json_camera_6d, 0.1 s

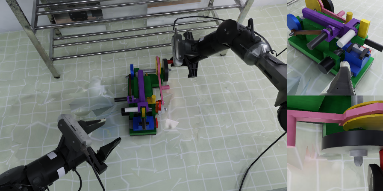R 103 -113 722, -53 16 83, -8 -99 14, 13. L -87 91 546, 69 -36 63, 66 66 -34, 59. Camera 676, 0 -48 -88
{"right": {"position": [0.103, -0.113, 0.722], "rotation": [-0.844, -0.011, -0.536, -0.079, -0.986, 0.144], "gripper": 0.013}, "left": {"position": [-0.087, 0.091, 0.546], "rotation": [0.294, -0.653, -0.698, 0.664, 0.665, -0.342], "gripper": 0.059}}

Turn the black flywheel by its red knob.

{"right": {"position": [0.102, -0.113, 0.749], "rotation": [-0.848, -0.016, -0.530, -0.063, -0.989, 0.130], "gripper": 0.010}, "left": {"position": [-0.087, 0.091, 0.546], "rotation": [0.294, -0.653, -0.698, 0.664, 0.665, -0.342], "gripper": 0.060}}
